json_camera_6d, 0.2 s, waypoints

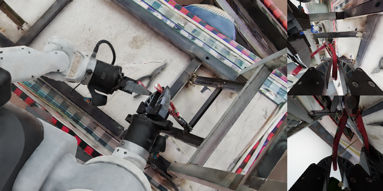R 45 -12 919, 45 -84 32, -66 -6 75, 13. L 9 -12 1001, 89 33 30, -28 -10 95, 13. Camera 1721, 0 -25 -97
{"right": {"position": [0.045, -0.012, 0.919], "rotation": [0.607, 0.544, 0.579, -0.658, -0.064, 0.750], "gripper": 0.013}, "left": {"position": [0.009, -0.012, 1.001], "rotation": [-0.349, 0.937, -0.001, -0.280, -0.103, 0.954], "gripper": 0.013}}

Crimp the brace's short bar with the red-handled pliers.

{"right": {"position": [0.056, -0.007, 0.910], "rotation": [0.603, 0.556, 0.572, -0.652, -0.069, 0.755], "gripper": 0.000}, "left": {"position": [0.008, -0.008, 1.012], "rotation": [-0.350, 0.937, 0.001, -0.236, -0.089, 0.968], "gripper": 0.000}}
